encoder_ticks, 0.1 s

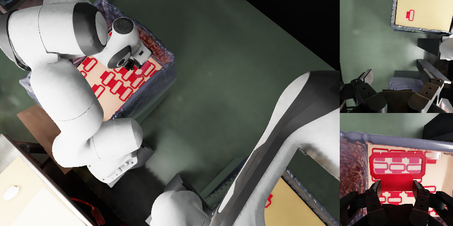R joints 56 26 -12 -149 43 172 43, -324 -410 -34, 1 0 -100, 100 8 1, 53. L joints 0 -33 -1 -119 -1 87 44, -368 191 517, -4 1 -100, 100 1 -4, 85. Camera -102 6 1079, -13 -12 -98, -67 74 0
2689,2340,1910,349,2541,4007,2538,53,2046,1668,2038,699,2036,3043,2544,85

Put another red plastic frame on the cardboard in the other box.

2649,2320,1904,326,2542,4010,2507,12,2046,1668,2038,699,2036,3043,2544,85
